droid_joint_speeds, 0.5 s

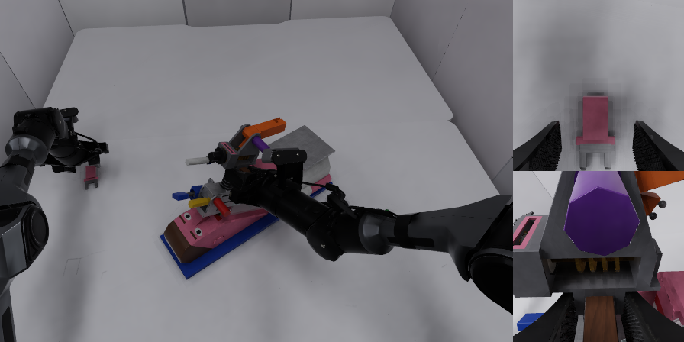R joints 35 116 -60 0 -39 27, 426 36 178, 75 62 -22, 47 -74 -48, 30. L joints 7 144 -129 0 55 -3, 584 395 51, 37 6 -93, 18 -98 0, 49. Camera 7 37 688, 63 -5 -77, -8 -100 0

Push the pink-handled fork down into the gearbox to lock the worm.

[0.00, 0.00, 0.00, 0.00, 0.00, 0.00, 1.00, 0.00, 0.20, -0.26, 0.00, 0.06, 0.00, 0.50]
